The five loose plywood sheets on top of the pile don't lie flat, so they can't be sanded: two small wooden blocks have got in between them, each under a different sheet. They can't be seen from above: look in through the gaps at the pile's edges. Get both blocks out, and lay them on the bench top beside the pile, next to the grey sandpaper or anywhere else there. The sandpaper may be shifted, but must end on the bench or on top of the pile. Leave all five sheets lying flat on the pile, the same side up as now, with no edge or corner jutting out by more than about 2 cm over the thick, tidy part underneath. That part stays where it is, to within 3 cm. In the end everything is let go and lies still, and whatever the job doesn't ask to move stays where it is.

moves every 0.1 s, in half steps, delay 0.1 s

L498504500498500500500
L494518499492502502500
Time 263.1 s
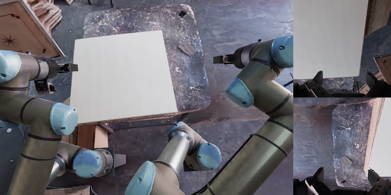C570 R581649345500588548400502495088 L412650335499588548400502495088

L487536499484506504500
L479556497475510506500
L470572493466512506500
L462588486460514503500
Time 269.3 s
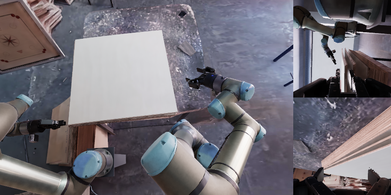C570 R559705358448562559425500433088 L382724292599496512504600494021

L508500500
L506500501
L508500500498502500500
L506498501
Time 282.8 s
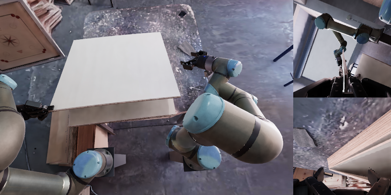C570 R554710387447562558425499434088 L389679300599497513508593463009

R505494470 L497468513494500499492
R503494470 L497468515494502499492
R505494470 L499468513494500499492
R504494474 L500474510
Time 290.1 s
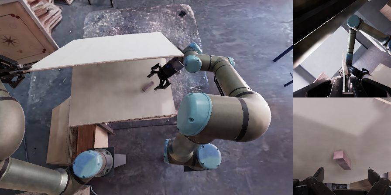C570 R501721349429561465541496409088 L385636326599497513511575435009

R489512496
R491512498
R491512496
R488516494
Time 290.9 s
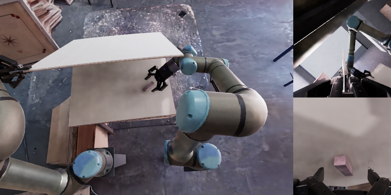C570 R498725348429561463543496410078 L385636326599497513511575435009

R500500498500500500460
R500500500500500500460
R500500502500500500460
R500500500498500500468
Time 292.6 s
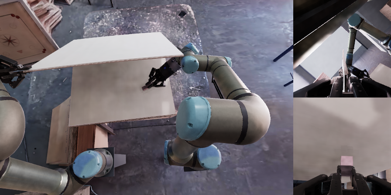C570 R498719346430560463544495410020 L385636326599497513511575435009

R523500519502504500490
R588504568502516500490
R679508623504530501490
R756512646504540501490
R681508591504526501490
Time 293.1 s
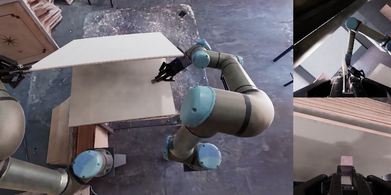C570 R518720360426561473533497405020 L385636326599497513511575435009

R688510567504526499490
R686510549504526499490
R696510549504528499490
R590506516500512500490
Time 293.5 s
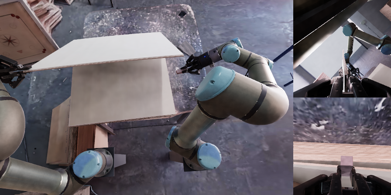C570 R556722374422562488515500401020 L385636326599497513511575435009

R521502501
hold
hold
hold
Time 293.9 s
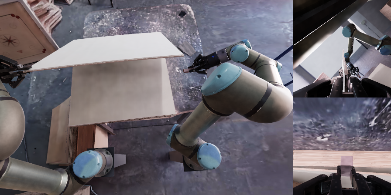C570 R563722375422562491512500401020 L385636326599497513511575435009

R498512500 L501510494502500500492
R498524500 L503520485504500499492
R500534500 L503528479506500501492
R500532500 L503526479506500501492
R500532500 L502526481506500501492
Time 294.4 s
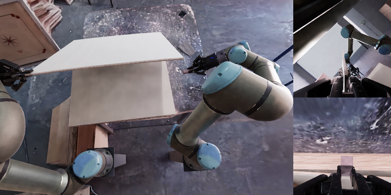C570 R563727375422562491512500401020 L386640323599497513511577437009

R500534500 L502526481506500501492
R500534498 L503526479506500501492
R500530500 L504524481506500501492
R500530500 L504524481506500501492
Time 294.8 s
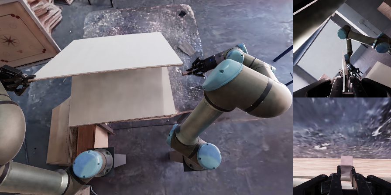C570 R563732375422562491512500401020 L386644320599497513510579440009

R500532500 L502526483506500501492
R500534498 L502528481506500501492
R500534498 L502528483506500501492
R500534500 L504528481507500503492
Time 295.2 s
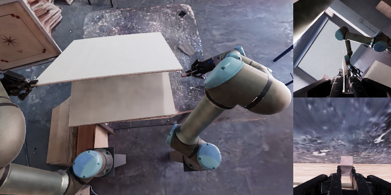C570 R563738375422562491512500401020 L387648317599497513510582443009

R500534500 L504528481507500503492
R500534500 L502528481506500501492
R500530498 L502526483
R500522498 L503526485506500501492
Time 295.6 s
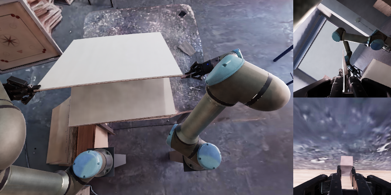C570 R563744375422562491512500401020 L387653313599497513509584446009

R500514498 L503528485506500501492
R500510500 L503530485506500501492
R500510500 L502530483506500501492
R500510500 L502530483506500501492
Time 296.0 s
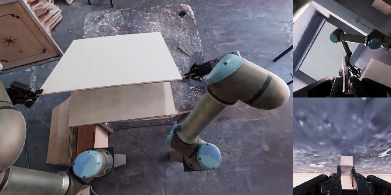C570 R562746375422562491512500401020 L388659310599497512509586450009

R500510500 L503528485506500501492
R500510498 L503528485506500501492
R500508498 L503528485
R500506498500500500530 L503528485506500501492
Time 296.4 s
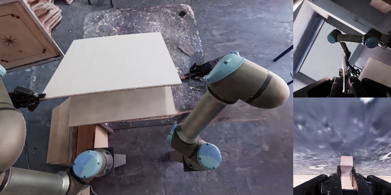C570 R562748375422562491512500401020 L388663307599497512509588453009

R500502500500500500530 L503528485506500501492
R500502500500500500530 L503530485506500501492
R500500500500500500520 L503532485506498501492
R500500500500500500507 L501532487506500501492
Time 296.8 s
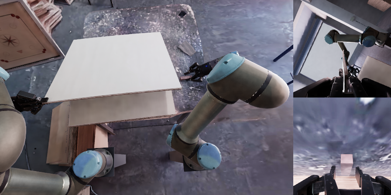C570 R562748375422562491512500401046 L389668305599497512508590456009

L501532487506500501492
L501532487506500501492
L503530487
R500488500 L501530487504500501492
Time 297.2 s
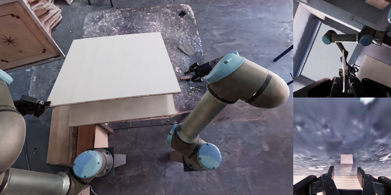C570 R562748375422562491512500401050 L389674302599497513508592461009

R500476500 L502530489504500501492
R500466500 L502532489506500501492
R500466500 L502532489506500499492
R500466500 L502534489506500499492
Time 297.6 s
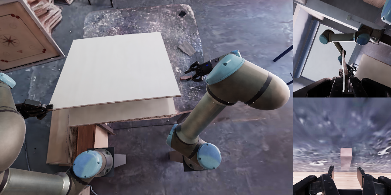C570 R562744375422562491512499401050 L389678300599497513507593463009

R500466502 L501534487506500501492
R502466501 L501534487506500501492
R500466502 L502532489
R500468498502502500538 L502532489506500499492
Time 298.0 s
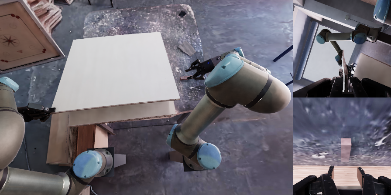C570 R562738375422562491512499401050 L390684298599497512507594467009

R499472496502506500538 L502532491
R499474494500508500537 L502534491506500501492
R499476494500510500524 L502534491506500501492
R499476494500510500510 L502534489506500501492
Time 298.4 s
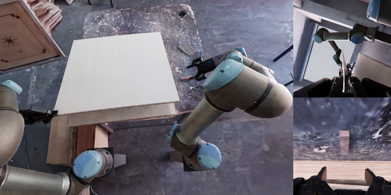C570 R562733374422562493508500400083 L390690296599497512507595470009

R499476494500510500500 L502534489506500501492
R499476494500508500500 L502534489506500501492
R499478494500508500500 L502530491
R498482492500508500500 L503530493504500499492
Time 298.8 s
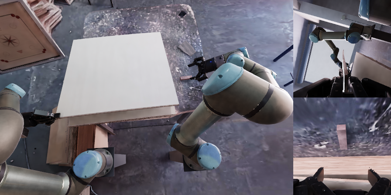C570 R562729373421562498502500400088 L390696294599497512506597475009

R499486494500510500500 L503532493504500501492
R498488492500512500500 L501536494506500501492
R498488492500512500500 L501536494506500501492
R498488492500512500500 L501534496506500499492
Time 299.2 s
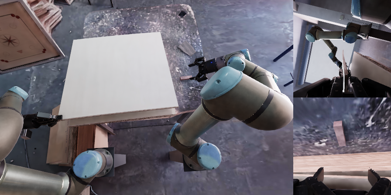C570 R561727372421562503496500400088 L390701293599497512505597478009

R498488492500512500500 L503534495506500501492
R498490492500512500500 L503534493506498501492
R498490492500512500500 L503532493
R499490494500510500500 L501532496504500499492
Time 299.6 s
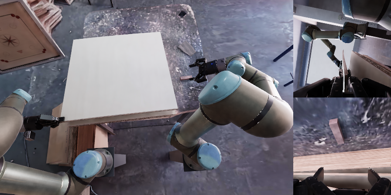C570 R561725370422562508489500401088 L391707292599497512505598482009

R499490494500512500500 L501532498506500499492
R498490492500512500500 L501536498508500500492
R498490492502512500500 L503534497506500501492
R498488492502512500500 L501536498504500501492
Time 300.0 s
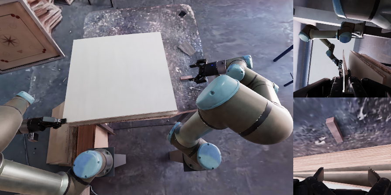C570 R560723369423562515481500402088 L391713292599497512505599486009

R498488492500512500500 L501534496504500499492
R498488492500512500500 L501536496506500501492
R499490494500510500500 L501532496506500501492
R497486488500516500500 L503518497503500505514
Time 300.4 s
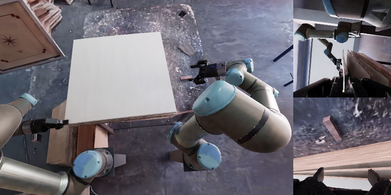C570 R560721367424562520475500403088 L391718291599497512504599489009

R496480484500524500500 L502504500500500508507
R495474481500528500500 L502496501499502513507
R497482488500520500500 L500498502500502508495
R497482486500520500500 L502500501501502512504
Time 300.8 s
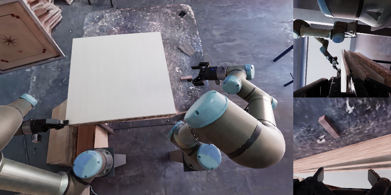C570 R559718365427562530462500408088 L391719291599502512499599490016

R496482484500522500500 L502502500499500515500
R495474481500528500500 L504500499499502521500
R497482488500520500500 L502500500499502515500
R497482486500520500500 L502500500499502515500
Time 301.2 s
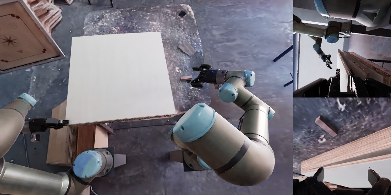C570 R558714362432562540449500414088 L391719291599512511489599490020

R496482484500522500500 L502502501500502516500
R495476481500528500500 L504502501499502521500
R497482486502520500500 L504502501500502516500
R497482486502520500500 L502502500499500515508
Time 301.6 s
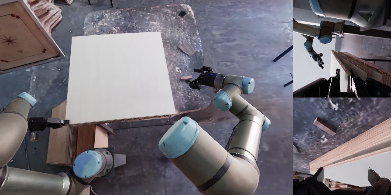C570 R558711359439562549438500422088 L392719291597523510478597490020

R496480484500522500500 L502502500499500515508
R495474481500528500500 L504502499498502519507
R497480486500520500500 L504502501499502515500
R498490492500510500500 L504502501500502516500
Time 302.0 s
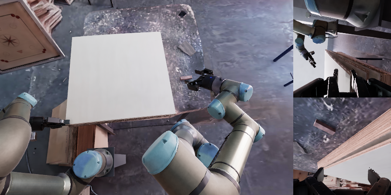C570 R557707356446562557427500431088 L392719291594533509468594490028

L502502501500500518500
L504502501498502519505
L502502501500502516505
L491506498500500508505
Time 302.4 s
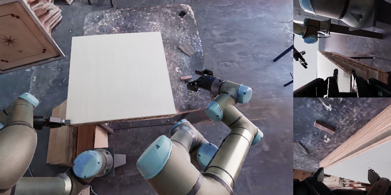C570 R557706356448562559425500433088 L392720291590543508458590490031

L478508495
L472510492
L472508494
L473508492
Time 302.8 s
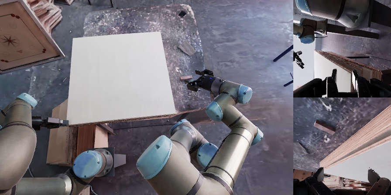C570 R557706356448562559425500433088 L389721290589545508455589490034

L476506495
L478504495501500487500
L479500499505500476500
L481500498504500474500
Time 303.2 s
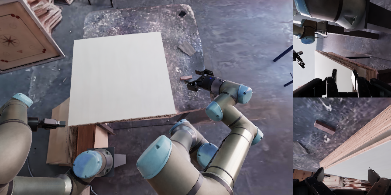C570 R557706355448562559425500433088 L384721289590542509459591490034

L488506501505498476500
L492512502502498475500
L495516503504498474500
L497514505503500479500
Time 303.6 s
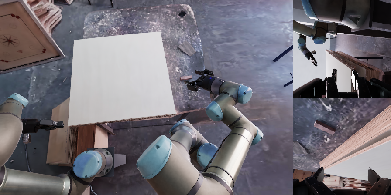C570 R557706355448562559425500433088 L382722289596526510475596492034

L499514504502500483500
L499514504501500485500
L500514502501498487500
L500512502502498489500
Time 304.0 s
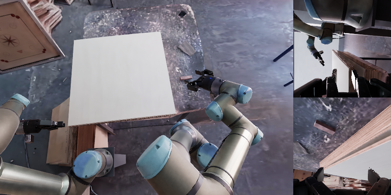C570 R557706355448562559425500433088 L382724289598516511485599494034

L500510502502498489500
L499508502500500492500
L500508502500500492500
L500508502501500494500
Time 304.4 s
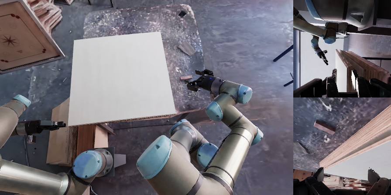C570 R557706355448562559425500433088 L382725290599510511491599494034

L500508502500500492500
L500508502501500494500
L500508502501500494500
L500508502501500494500
